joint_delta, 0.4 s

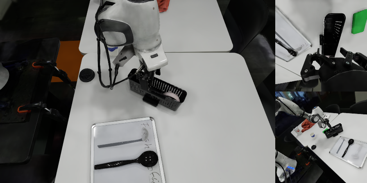R joints 22 46 -23 -108 21 159 17, 664 -32 124, 17 -13 -98, 51 86 -3, 88. Camera 584 -340 666, 2 45 -89, 100 -6 -1

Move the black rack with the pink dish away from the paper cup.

R470539525539514529493501
